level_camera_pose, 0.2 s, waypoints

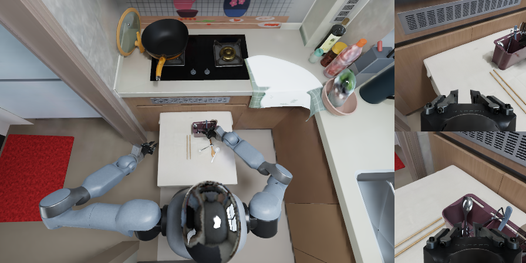R 49 1291 493, -59 67 45, 61 0 79, 20. L -279 1201 366, 33 71 63, 88 0 -47, 23. Camera 1416, 1 94 35, 100 -1 0
R512823373441567545561500579020 L430800341533571563588500453023

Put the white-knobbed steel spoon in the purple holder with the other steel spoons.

R518821368440571537552500585021 L430800341533571563588500453024
